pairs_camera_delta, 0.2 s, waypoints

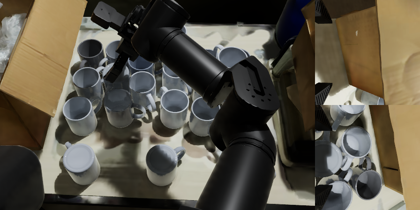R -136 -113 951, -47 35 81, 27 -82 51, 102. L -530 163 760, 25 -34 91, 96 22 -18, 108. Camera 862, -1 -54 -84

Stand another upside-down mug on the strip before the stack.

R: position x=-1 y=-3 z=+1 rotation rx=+0.0 ry=-0.1 rz=+0.2 grip=-1
